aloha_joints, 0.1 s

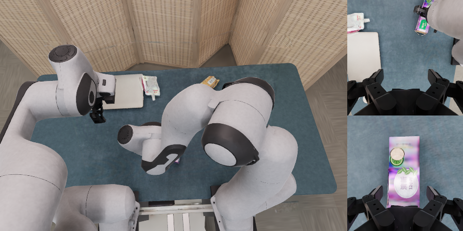R joints 18 18 37 -145 -35 141 147, 225 64 32, 2 -28 -96, -96 28 -10, 85. L joints -1 -40 1 -153 0 113 46, 335 246 314, 0 -1 -100, -100 2 0, 85. Camera -44 -3 1078, 40 -2 -92, -7 -100 -1
[-0.016, -0.694, 0.010, -2.664, -0.002, 1.970, 0.797, 1.00, 0.311, 0.309, 0.648, -2.536, -0.606, 2.461, 2.573, 1.00]

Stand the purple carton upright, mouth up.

[-0.016, -0.694, 0.010, -2.664, -0.002, 1.970, 0.797, 1.00, 0.309, 0.303, 0.650, -2.535, -0.602, 2.459, 2.569, 0.96]
